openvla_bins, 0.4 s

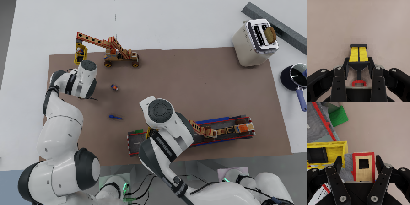R 5 104 722, -4 24 97, 26 -93 24, 67. L -471 -55 944, -48 36 80, -33 -92 21, 38. Camera 934, 1 -23 -97

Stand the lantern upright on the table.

129 124 113 128 128 128 197 128 124 109 128 128 128 0
